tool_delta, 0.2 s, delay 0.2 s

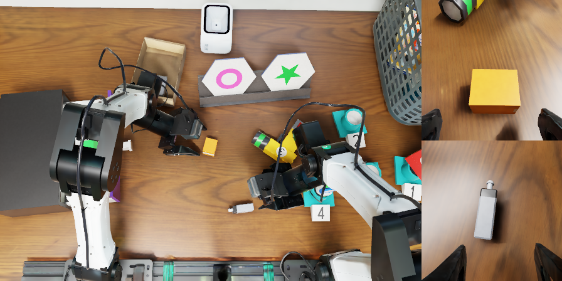R 134 840 151, -62 77 -17, -27 0 96, 49. L -18 868 300, 80 57 -20, -25 1 -97, 71. Camera 900, 2 94 33, 100 -2 0

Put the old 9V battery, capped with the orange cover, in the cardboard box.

R500500500500500500501 L502505521498501499501
